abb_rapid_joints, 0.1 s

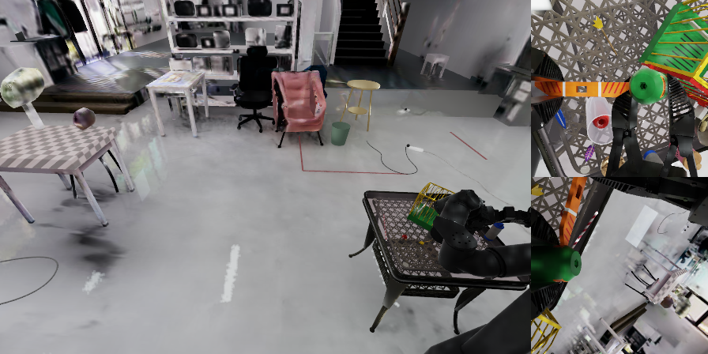R joints -11 -34 48 -138 17 39 20, 395 68 204, 60 74 -30, 72 -33 61, 35. L joints -63 71 -62 -133 140 59 50, 298 128 191, 16 -41 -90, -58 -77 25, 15. Camera -163 1197 1055, 77 -23 -59, -29 -96 0
T_ROB_R: MoveAbsJ [-11.2,-34.3,47.7,-138.0,17.3,38.7,19.9], vmax, fine, tool0;
T_ROB_R: g_MoveTo 35.3;
T_ROB_L: MoveAbsJ [-63.5,70.9,-61.8,-133.3,139.9,59.1,50.1], vmax, fine, tool0;
T_ROB_L: g_MoveTo 15.3;

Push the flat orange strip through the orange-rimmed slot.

T_ROB_R: MoveAbsJ [-11.1,-34.3,47.8,-138.0,17.3,38.6,19.9], vmax, fine, tool0;
T_ROB_R: g_MoveTo 0.0;
T_ROB_L: MoveAbsJ [-63.5,71.1,-61.8,-133.4,140.0,59.1,50.0], vmax, fine, tool0;
T_ROB_L: g_MoveTo 0.0;
